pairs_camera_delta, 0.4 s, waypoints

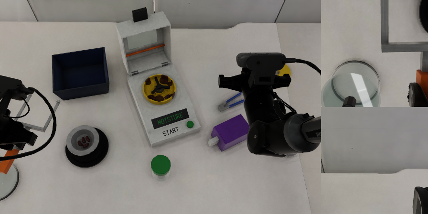R 193 -107 666, -1 -74 68, 100 -1 0, 0. L -291 70 602, 4 43 90, 96 22 -15, 16. Camera 713, 0 -49 -87

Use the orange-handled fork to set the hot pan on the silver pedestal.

R: rotation rx=+0.1 ry=+0.0 rz=+0.0 | L: position x=-13 y=+5 z=+87 rotation rx=+0.7 ry=-0.8 rz=-1.6 grip=-16
